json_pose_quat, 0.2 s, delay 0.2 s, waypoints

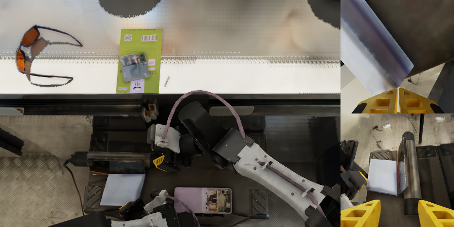R 246 110 180, -7 81 -59, 99 -2 -13, 37. L 113 213 23, 34 57 -75, -69 -39 -61, 0. Camera 32 11 1111, 33 7 -94, 2 -100 -7
{"right": {"position": [0.246, 0.110, 0.180], "rotation": [0.359, -0.656, -0.602, -0.279], "gripper": 0.037}, "left": {"position": [0.113, 0.213, 0.023], "rotation": [0.354, -0.834, 0.423, -0.023], "gripper": 0.000}}

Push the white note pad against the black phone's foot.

{"right": {"position": [0.243, 0.110, 0.179], "rotation": [0.367, -0.657, -0.601, -0.271], "gripper": 0.038}, "left": {"position": [0.113, 0.212, 0.023], "rotation": [0.353, -0.834, 0.423, -0.022]}}
